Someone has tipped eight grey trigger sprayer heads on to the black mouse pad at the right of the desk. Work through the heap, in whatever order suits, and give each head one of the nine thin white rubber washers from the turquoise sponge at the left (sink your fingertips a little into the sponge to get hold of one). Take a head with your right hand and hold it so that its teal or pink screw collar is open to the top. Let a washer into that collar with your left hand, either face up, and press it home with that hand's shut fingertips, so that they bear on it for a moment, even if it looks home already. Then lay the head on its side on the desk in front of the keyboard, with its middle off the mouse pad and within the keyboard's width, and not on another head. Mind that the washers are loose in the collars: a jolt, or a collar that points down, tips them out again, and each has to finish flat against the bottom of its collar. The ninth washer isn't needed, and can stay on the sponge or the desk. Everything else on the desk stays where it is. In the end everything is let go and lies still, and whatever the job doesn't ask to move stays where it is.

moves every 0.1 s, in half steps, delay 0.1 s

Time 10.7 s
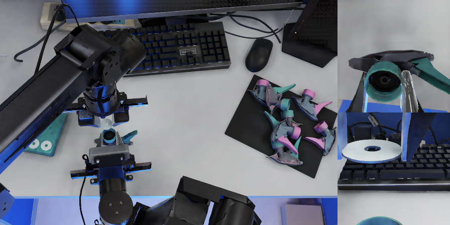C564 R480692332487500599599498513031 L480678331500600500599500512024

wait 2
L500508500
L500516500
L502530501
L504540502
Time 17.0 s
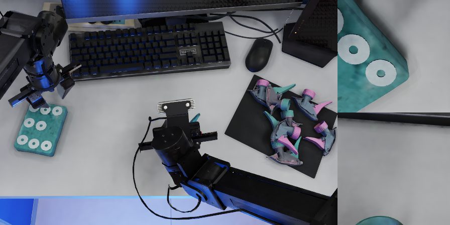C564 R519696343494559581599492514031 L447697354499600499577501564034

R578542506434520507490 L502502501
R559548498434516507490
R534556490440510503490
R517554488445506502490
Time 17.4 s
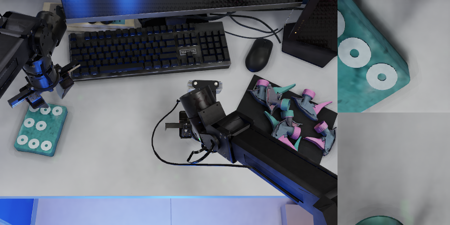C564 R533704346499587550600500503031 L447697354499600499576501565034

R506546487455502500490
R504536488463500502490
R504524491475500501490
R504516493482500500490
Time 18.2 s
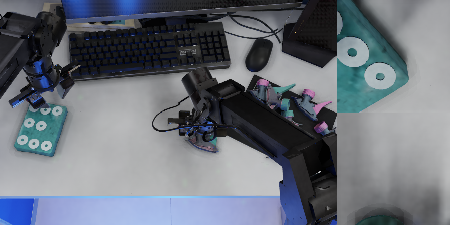C564 R534714344499598519600501500043 L447698354500600499576501565034

R504486497
R504474496
R504448496
R503426495
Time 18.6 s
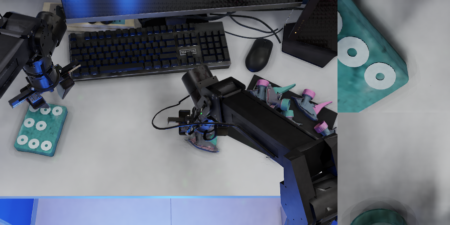C564 R534711344499598518600501500043 L447698354500600499576501565034

R503426495
R504434491
R504458491
R504476493
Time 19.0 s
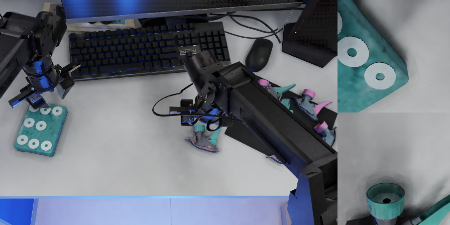C564 R534698344499598519600501501043 L447698354500600499576501565034

R504490496
R504494497
R503494499
R503494499
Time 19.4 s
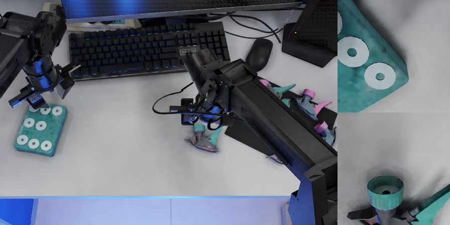C564 R534697344499598518600501501043 L447698354500600499576501565034

R503494499
R503494499
R503494499
R502496501
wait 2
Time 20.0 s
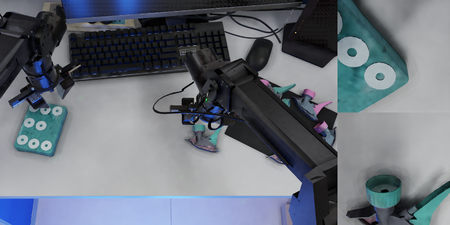C564 R534696344500598519600500500043 L447698354500600499576501565034

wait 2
R512498504500514500500
R525496508500530500500
R552492517501564498500
R572488525504592497500
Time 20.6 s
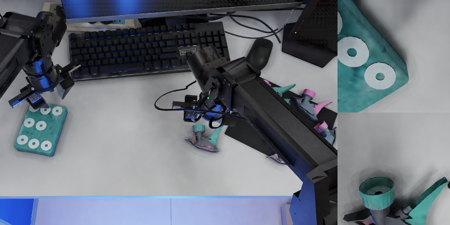C564 R537695345502598519599500487043 L447698354500600499576501565034

R587488528506610496500
R590490525506616496500
R592490526509618496500
R592490526513620493500
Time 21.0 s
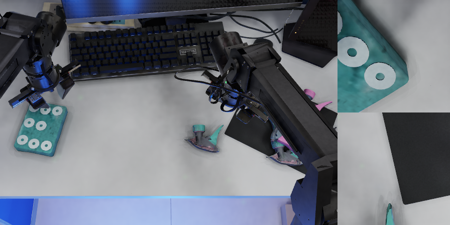C564 R552692351517597517569501427043 L447698354500600499576501565034

R590490525518618491500
R591490524521616490500
R588490522522608488500
R582490519522602488500
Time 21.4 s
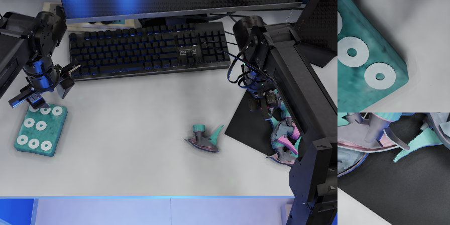C564 R569689357533594511502511401043 L447698354500600499576501565034

R557494511514572489500
R537498503508546493500
R517502497502522496500
R509504496499508497500
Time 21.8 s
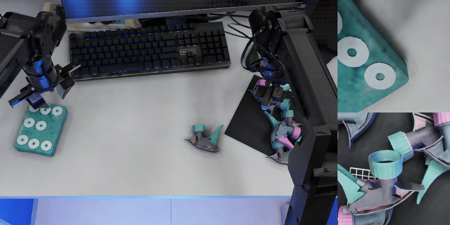C564 R579687360540591505462521410043 L447698354500600499576501565034

R506504496
R506504496
R506506496
R506504496
R504504497
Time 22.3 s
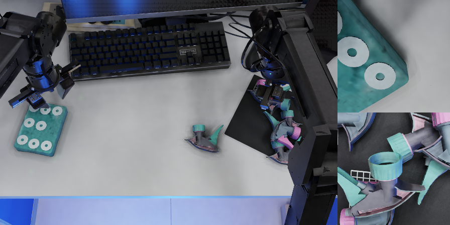C564 R579687360541591504460522411043 L447698354500600499576501565034

R501504498
hold
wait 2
R504510500497500501500 L500508500500498500500
R512520499493500501500 L499518502500494500500
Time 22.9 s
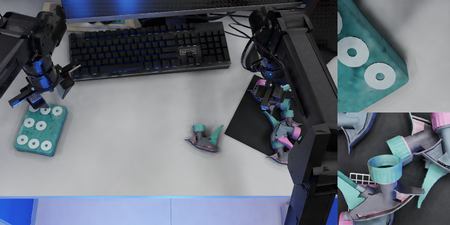C564 R580688360542591503460521411043 L447698354500600499576501565034

R524540501485498504500 L496534503502490501500
R532554503481496506500 L494548504502488501500
R533562501483496507500 L495550506502488501500
R528560503490496506500 L496546509502490501500
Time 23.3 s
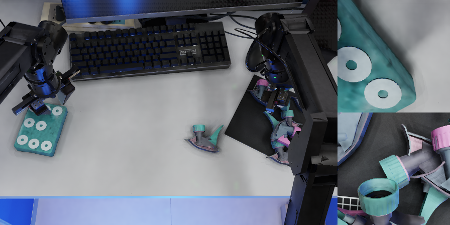C564 R585696360541591494460512409043 L446704353500600499572501569034

R519552503496496504500 L497540505
R513544502 L498536504
R505528503 L498522504
R502516505 L499514502
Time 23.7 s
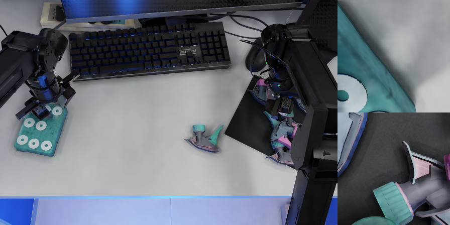C564 R590706359540591490460508409043 L446710354500600499570500572034

R497508505503498504474 L499512502500500500485
R496504503501498503474 L497510501500500500485
R496502503501500503486 L497508501499500502492
R496500503501500503487 L500506500499502502495
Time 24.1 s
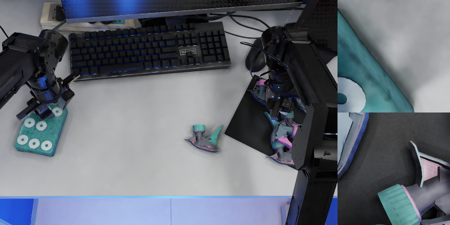C564 R590707359540591491460509409031 L446711354500600500570500572025

R497502501500500504487 L498506499499502502495
R497502501500498504487 L498506499499500502495
R497500501 L498506499499500502505
R496500503 L498504499
R496500500 L498504499
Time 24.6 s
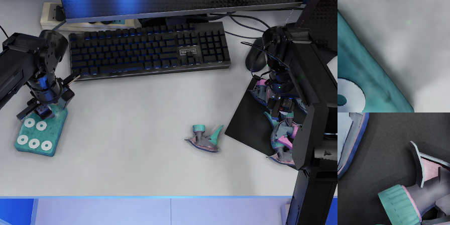C564 R590707359539592491461508408031 L446712354500600500570500572025

hold
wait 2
R497492501 L497496501
R497486501 L497490501
R487464498502496496490 L500472500
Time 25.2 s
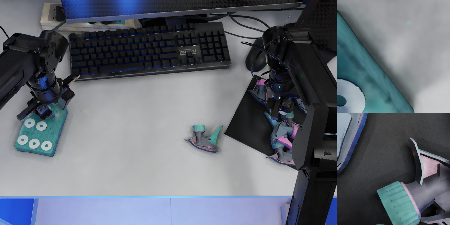C564 R590707359538592491461508408031 L446712354500600500570500572025

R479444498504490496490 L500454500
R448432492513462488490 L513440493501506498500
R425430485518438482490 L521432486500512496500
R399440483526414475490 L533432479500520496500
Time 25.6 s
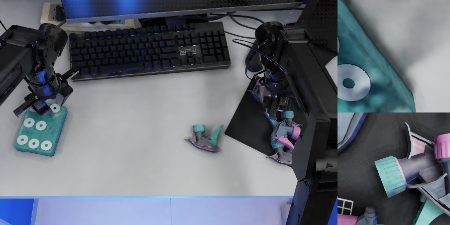C564 R582698357541591501476512404031 L446705354498600500571502571025

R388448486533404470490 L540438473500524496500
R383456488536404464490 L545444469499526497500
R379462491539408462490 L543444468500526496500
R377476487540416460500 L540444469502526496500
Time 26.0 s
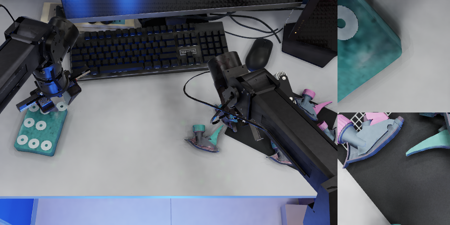C564 R559690351541580544540527413020 L453696350498600499580502560025

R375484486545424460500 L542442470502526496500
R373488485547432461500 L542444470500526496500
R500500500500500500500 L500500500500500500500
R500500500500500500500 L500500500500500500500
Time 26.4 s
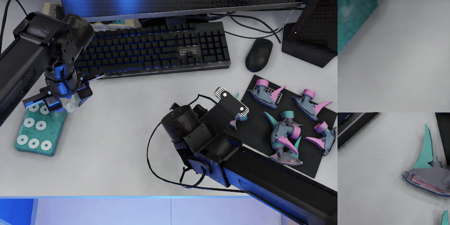C564 R537691346527561575580529448018 L459688346498600500588502548025

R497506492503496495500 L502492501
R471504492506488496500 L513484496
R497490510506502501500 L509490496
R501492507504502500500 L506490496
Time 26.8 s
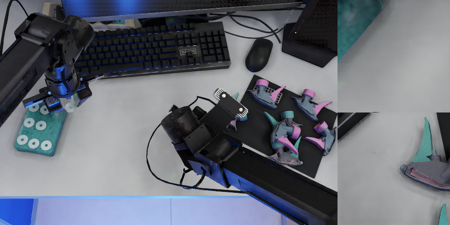C564 R536692344526561574582527449018 L458689346497600500587503548025

R502492505 L506490496
R511492510498508504526 L506490496
R520492514490516506526 L506490496
R538496519471530517515 L505492498
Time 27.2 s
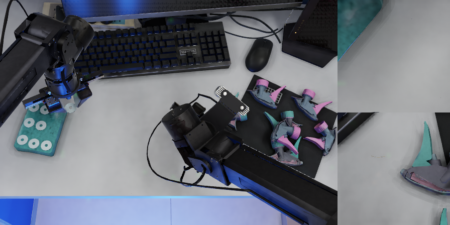C564 R537691346528562573580527447035 L458689346498600500588502548025

R548504520456540525500 L503494499
R560504519448552532500
R560508514444560535500
R556508508445562533500
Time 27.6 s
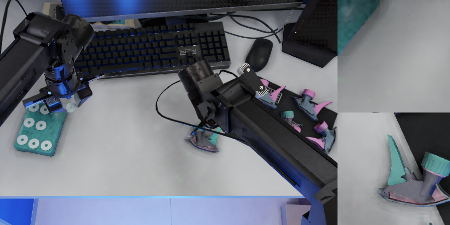C564 R547689353533582546557522421044 L459688346498600500588501548025

R550506503449560530500
R531504496462544521500
R519504489475528514500
R502502487487514509500
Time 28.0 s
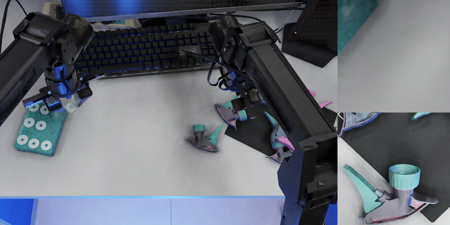C564 R556690357529595512524505403044 L459688346499600500588501548025

R498500490494506504500
R499500493
R498500495
R498500495
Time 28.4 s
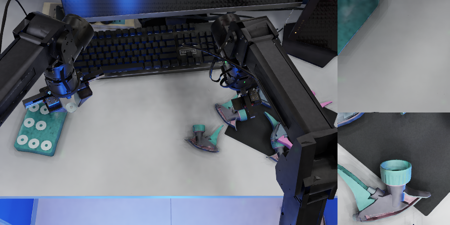C564 R556690356527596508521502402044 L459688346499600500588501548025

R500500496
hold
hold
hold
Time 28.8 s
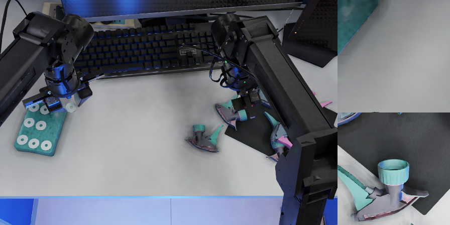C564 R556689356527596507520501402044 L459688346499600500588501548025

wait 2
R503514499
R505528498498500504500
R514554498497500505500
R521572499496498507500
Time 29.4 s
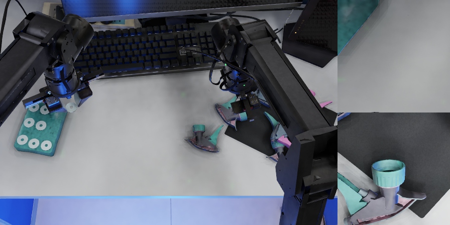C564 R557696354526597504519499402044 L459688346499600500588501548025

R521576504499496506500
R516572508500496504500
R512560508
R510550507
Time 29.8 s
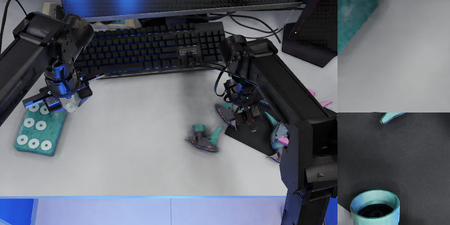C564 R561708354523597502520498402044 L459688346499600500588501548025

R506530505
R504518504
R501506503502498501473
R500504500502498501473
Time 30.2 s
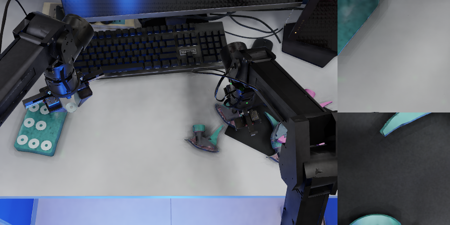C564 R562713355523597503520498402038 L459688346499600500588501548025

R500502500500498500485
R500502500500498500487
R500502500500498500487
R500502500500498500487
hold
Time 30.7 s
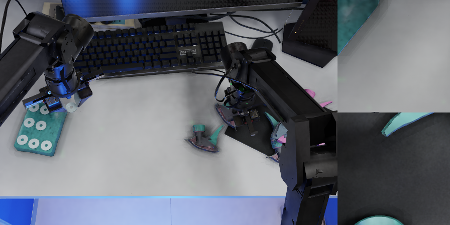C564 R562714355522597503520499402031 L459688346499600500588501548025

hold
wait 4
R500494500 L503498499
R500488500 L506498496500502500500
R492462498503496499490 L511494492500506500500
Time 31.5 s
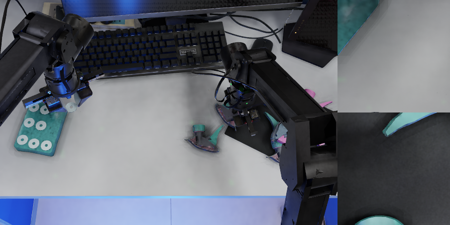C564 R562714355522597504521499402031 L459688346499600500588501548025

R485436495505490498490 L515490488500510500500
R460416491521466490490 L519486485500510500500
R440412486534444481490 L519484485501510498500
R420416485545426473490 L519486485500510500500
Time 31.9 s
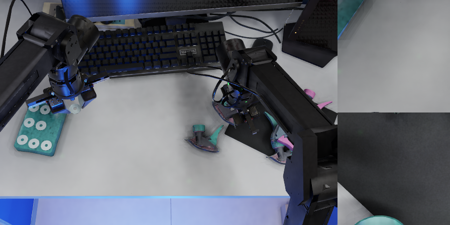C564 R557703353524596514535505406031 L462686344499600500590501543025

R414418488553418471490 L518486487500512500500
R407432489559422467490 L519488485498512499500
R404442490562428466490 L519488485498510499500
R398462489561436468490 L519486485500510500500
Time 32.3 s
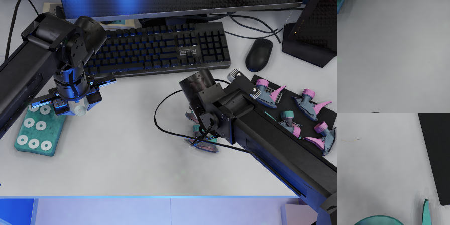C564 R539692347521581555579520442031 L465683341500600500593500537025

R392474488563444469490 L519486485500512500500
R390480487561454472490 L519486485500512500500
R390478487561460477490 L519486485500510500500
R395480485558470482490 L519490485500510500500
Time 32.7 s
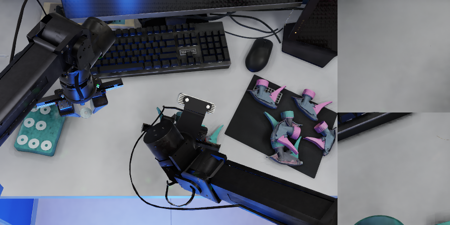C564 R518692342506552585598515484031 L469680338500600500595500530025

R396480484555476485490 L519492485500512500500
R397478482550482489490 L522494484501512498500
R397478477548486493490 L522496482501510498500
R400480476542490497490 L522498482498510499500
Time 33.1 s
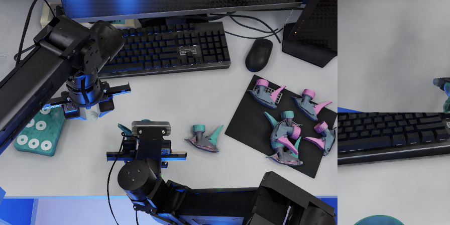C564 R498693337493524597600504506031 L473678335501600501597499524025

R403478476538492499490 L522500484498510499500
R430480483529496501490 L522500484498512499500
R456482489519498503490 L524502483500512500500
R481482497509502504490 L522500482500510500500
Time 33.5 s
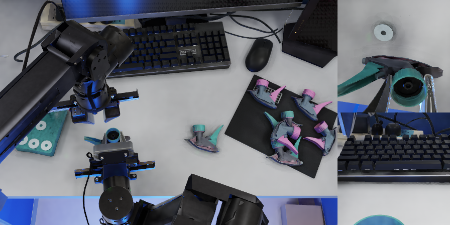C564 R481693333487504599599498513031 L477677332502600501598498517020

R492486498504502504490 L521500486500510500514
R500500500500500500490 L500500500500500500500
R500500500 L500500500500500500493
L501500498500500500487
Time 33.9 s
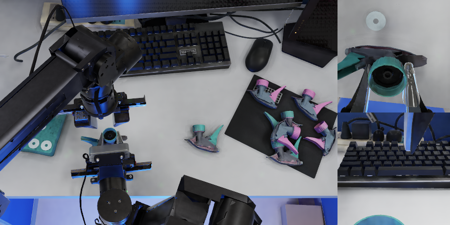C564 R480693333488502599599497512031 L479677331502600500599498513030

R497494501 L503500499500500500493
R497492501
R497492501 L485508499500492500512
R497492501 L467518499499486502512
